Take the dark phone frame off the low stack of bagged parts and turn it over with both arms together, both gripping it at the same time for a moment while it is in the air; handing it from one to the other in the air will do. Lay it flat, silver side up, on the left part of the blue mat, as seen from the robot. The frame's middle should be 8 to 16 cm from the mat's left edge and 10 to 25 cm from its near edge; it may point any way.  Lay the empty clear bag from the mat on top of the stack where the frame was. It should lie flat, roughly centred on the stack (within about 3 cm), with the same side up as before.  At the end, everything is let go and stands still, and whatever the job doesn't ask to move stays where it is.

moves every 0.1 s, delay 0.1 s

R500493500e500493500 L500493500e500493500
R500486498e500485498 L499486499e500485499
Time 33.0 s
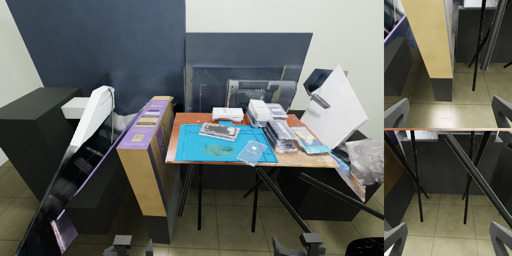C533 R575657329497532595600502503089e572649170 L456659327501535594600500499089e459648167 E500533

R500480498e500479498 L499479499e500479499
R500477498e500476498 L500477500e500477500
R500476499e500476499 L500476500e500477500
R500476499e500477499 L500476500e500477500
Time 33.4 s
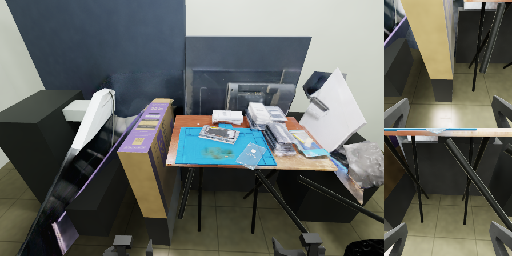C534 R575656326497533594600502502089e571648167 L456657325502536593600500498089e458647165 E500533

R500476499e500477499 L500476500e500477500
R500476499e500477499 L500476500e500477500
R500477499e500477499 L500476500e500477500
R500477500e500477500 L500477500e500477500
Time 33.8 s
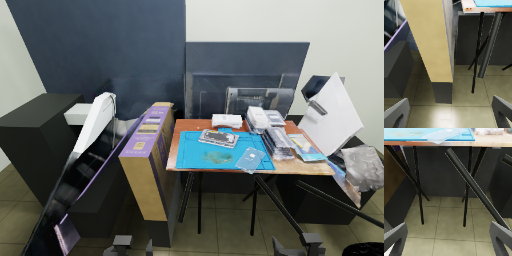C533 R577654330497532595600502503089e574647171 L458656328501536593600500498089e461646169 E500533

R500477499e500476499 L500477500e500477500
R500477499e500476499 L500477500e500477500
R500477499e500476499 L500477500e500477500
R500477500e500477500 L500477500e500477500
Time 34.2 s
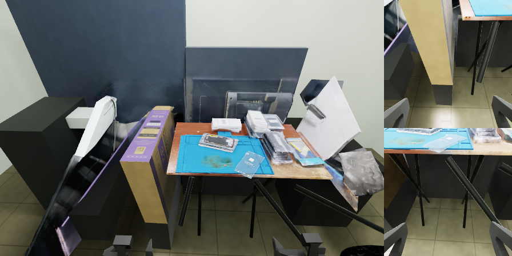C534 R575654330497532595600502502089e572646171 L456656329502536593600500498089e459646169 E500533

R500477499e500477499 L500478500e500477500
R500477499e500477499 L500477500e500477500
R500477499e500476499 L501477500e500477500
R500476500e500477500 L501477500e500477500
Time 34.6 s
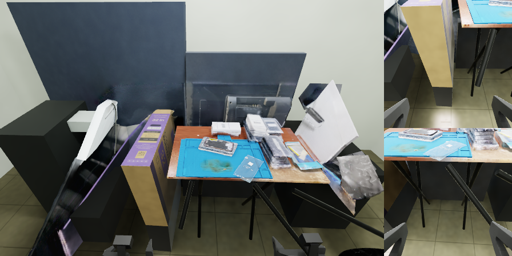C532 R579652330498532595600502502089e575645171 L460654329502536593600500498089e462644169 E500533

R500476500e500477500 L500477500e500477500
R500476500e500477500 L500477500e500477500
R500477500e500477500 L500477500e500477500
R500477500e500476500 L500477500e500477500
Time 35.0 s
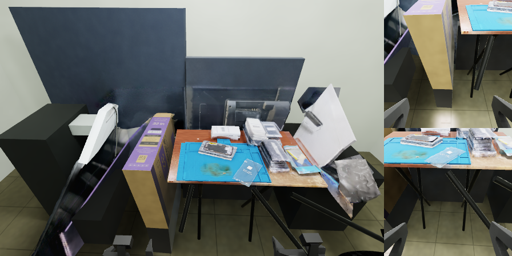C534 R578653330498532595600502502089e574646171 L459655329502536593600500498089e461645170 E500533

R500477500e500477500 L500477500e500477500
R500477500e500477500 L500477500e500477500
R500477500e500477500 L500477500e500477500
R500477500e500477500 L500477500e500477500
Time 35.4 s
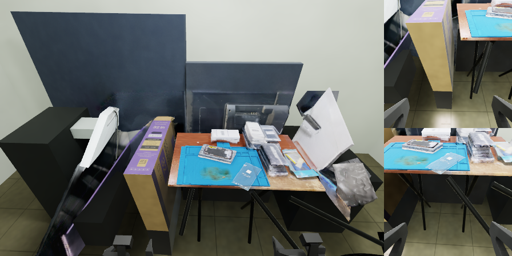C533 R575651331499532595600502501089e569644172 L456653332503536593600500496089e456643172 E500533

R500477500e500476500 L500477500e500477500
R500477500e500476500 L500477500e500477500
R500477500e500477500 L500477500e500477500
R500477500e500477500 L500477500e500477500
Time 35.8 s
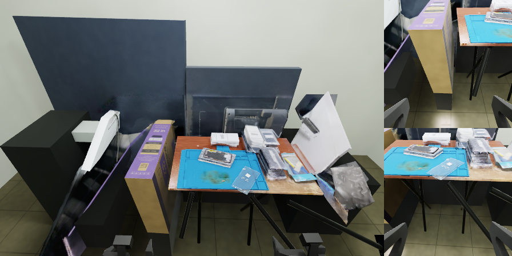C533 R574659328498532595600502502089e569651169 L455661327502536593600500497089e457651168 E500533

R500477500e500477500 L500477500e500477500
R500477500e500477500 L500477500e500477500
R500477499e500477499 L500477500e500477500
R500477500e500477500 L500477500e500477500
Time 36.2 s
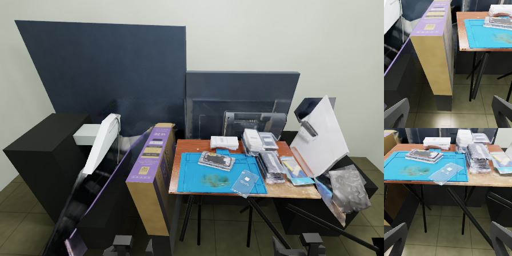C533 R577653330497532595600502502089e573646171 L458655328502536593600500498089e460645169 E500533

R500482500e500482500 L500482500e500482500
R500489500e500489500 L500489500e500489500
R500495500e500494500 L500495500e500494500
Re500496500 Le500496500
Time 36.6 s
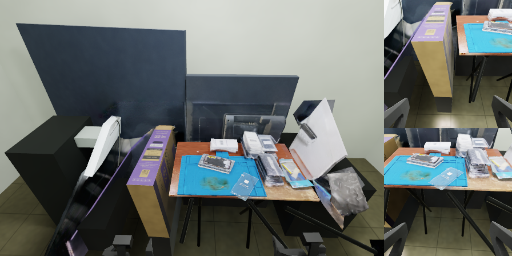C533 R576650331497532595600502502089e573644172 L458653329502535594600500498089e460643170 E500533

Re500496500 Le500496500
Re500496500 Le500496500
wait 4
B505500500
B510500500
B515500500
B518500500
B520500500
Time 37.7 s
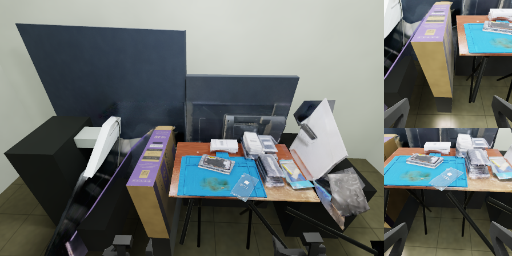C533 R579653331497532595600502503089e576646172 L460655329502536593600500498089e463645170 E500533

B520500500
B520500500
B520500500
B520500500
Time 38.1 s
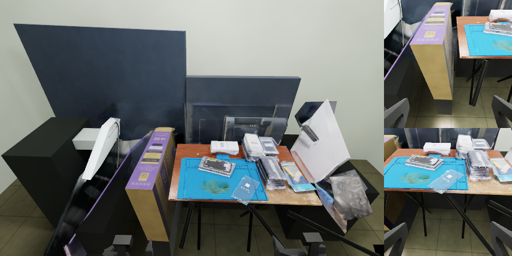C534 R576656329497532595600502503089e573649170 L457658327502536593600500498089e460648168 E500533

B520500500
B520500500
B521500500
B521500500
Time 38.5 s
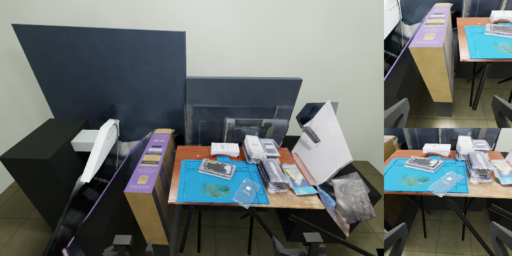C534 R574656327498532595600502502089e570649168 L455658326502536593600500498089e457649167 E500533

B521500500
B520500500
B520500500
B520500500
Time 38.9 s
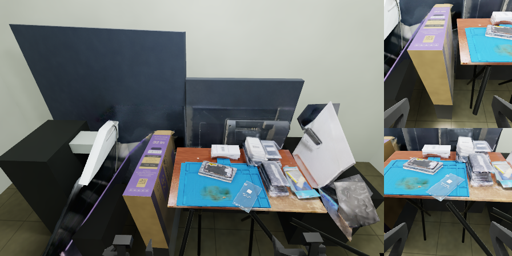C533 R572654332498532595600502502089e567648173 L453656332503536593600500497089e454647172 E500533

B520500500
B520500500
B520500500
B520500500
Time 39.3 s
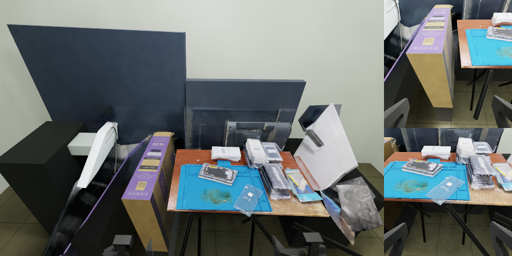C534 R572656328497532595600502502089e569649169 L453658327502536593600500498089e456648167 E500533

B520500500
B521500500
B521500500
B521500500
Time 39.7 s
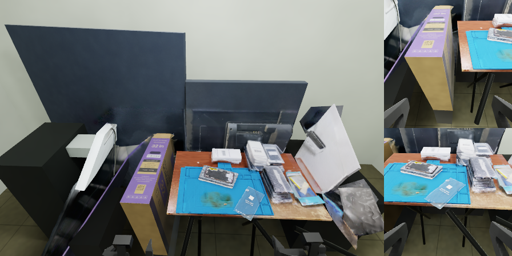C534 R573654327498532595600502502089e569648168 L454657326502536593600500498089e456647167 E500533

B520500500
B520500500
B520500500
B520500500
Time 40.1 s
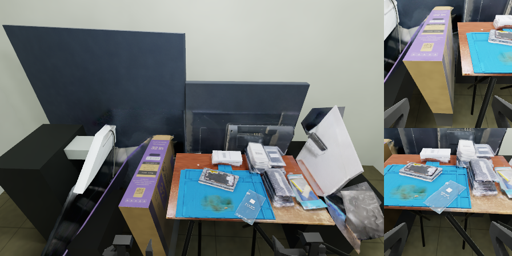C533 R575654326498532595600502502089e571648167 L457656325502536593600500497089e458647166 E500533

B520500500
B520500500
B520500500
B521500500
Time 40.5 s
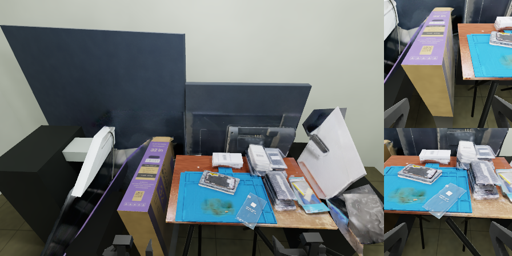C533 R575655329497532595600502503089e573648170 L456657327501536593600500499089e460648167 E500533

B521500500
B521500500
B520500500
B520500500
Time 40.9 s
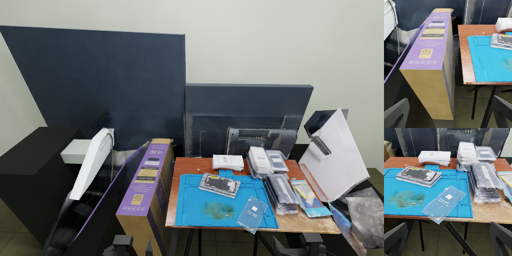C533 R576657329497532595600502503089e574650170 L457659327501536593600500499089e461649167 E500533

B520500500
B520500499
B520500500
B520500500
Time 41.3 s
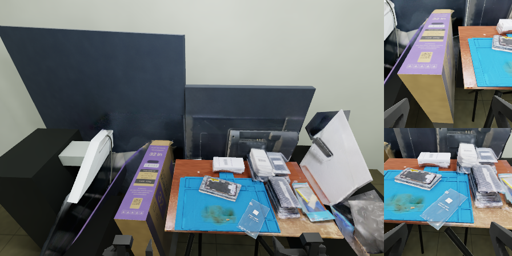C534 R575655327499532595600502501089e569648167 L456657327503536593600500497089e456648167 E500533

B520500500
B521500500
B521500500
B521500500
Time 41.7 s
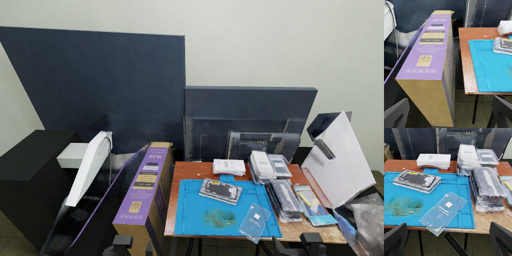C533 R574654328497532595600502502089e571648169 L456656326502536593600500498089e458647167 E500533

B520500500
B520500500
B520500500
B520500500
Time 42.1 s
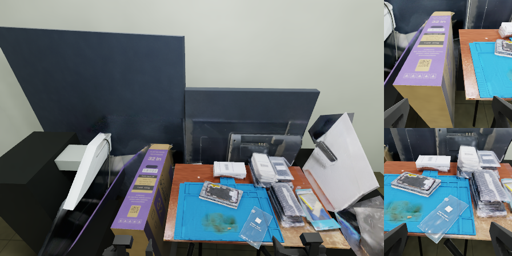C533 R577654330498532595600502501089e573648170 L458656329503536593600500497089e460647170 E500533

B520500500
B520500500
B520500500
B521500500
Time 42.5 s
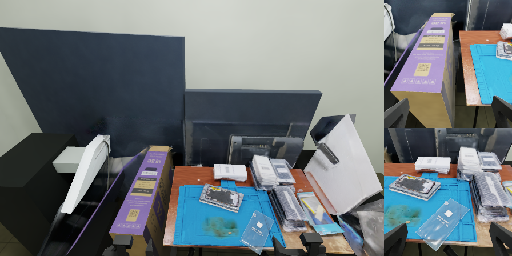C533 R574654329497532595600502503089e572648170 L456656327501536593600500498089e459647168 E500533

B521500500
B521500500
B520500500
B520500500
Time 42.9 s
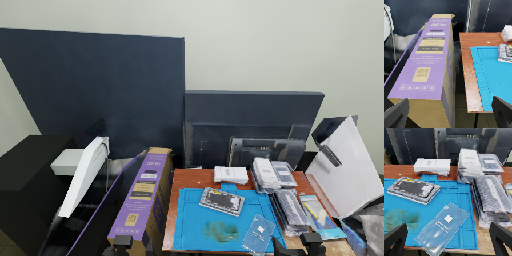C533 R576657329497532595600502503089e573651170 L457659328502536593600500498089e460650168 E500533

B520500500
B520500500
B520500500
B520500500
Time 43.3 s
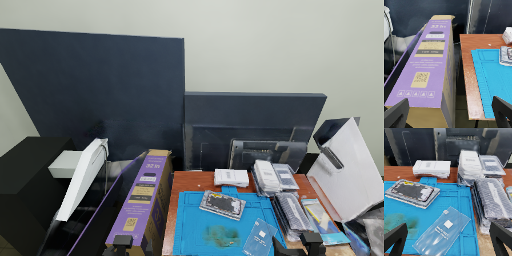C533 R573654326498532595600502501089e568648167 L455657326503536593600500497089e455647167 E500533

B520500500
B521500500
B521500500
B521500500
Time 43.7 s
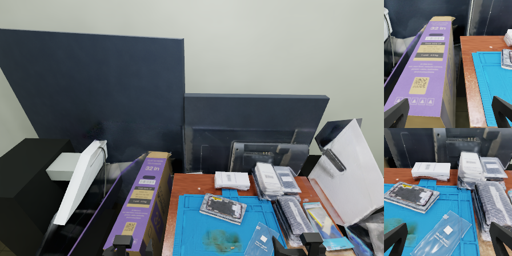C533 R575653331498532595600502502089e570646172 L456655330502536593600500497089e457645171 E500533

B520500500
B520500500
B520500500
B515500500
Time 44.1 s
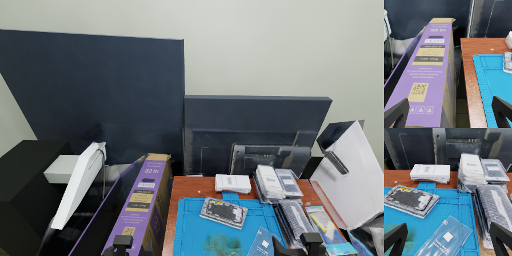C533 R575653327498532595600502501089e570647167 L457656326503536593600500497089e457646167 E500533

B510500500
B506500500
hold
hold
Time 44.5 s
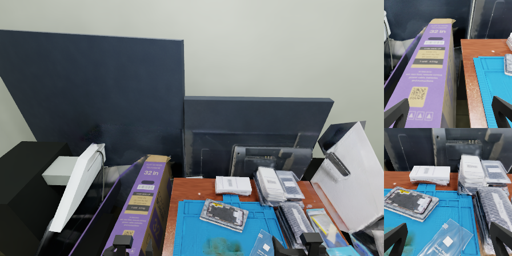C533 R576655326498532595600502502089e572648167 L457657325502536593600500498089e459648166 E500534

hold
E465644
E465644
E480603
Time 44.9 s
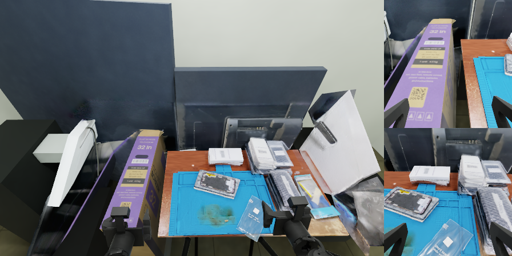C541 R572656330493532594600502507089e577649171 L454658323497536593600500503089e464648164 E497544

E499529
hold
hold
R497499502499498499500
R494500505497497497500
